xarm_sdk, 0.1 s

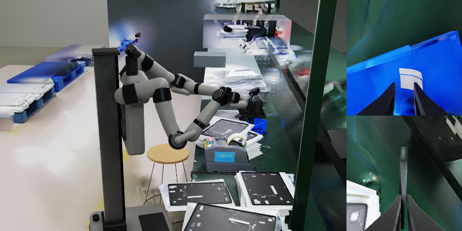R 625 -274 197, 79 12 -60, 46 -77 44, 8. L 672 -42 47, 36 -20 -91, -93 -13 -34, 22. Base. Camera -225 -1927 861, 22 91 -34, 97 -24 0
right.set_servo_cartesian([625.1, -274.2, 197.4, 143.8, -41.8, 56.6])
right.set_gripper_position(73)
left.set_servo_cartesian([671.7, -42.5, 47.2, -159.6, -13.4, -86.8])
left.set_gripper_position(208)
base.move(0.0, 0.0, 0.0)

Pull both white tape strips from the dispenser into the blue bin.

right.set_servo_cartesian([625.1, -275.2, 197.0, 143.9, -41.6, 56.5])
right.set_gripper_position(0)
left.set_servo_cartesian([671.3, -47.6, 52.9, -159.0, -13.9, -87.4])
left.set_gripper_position(220)
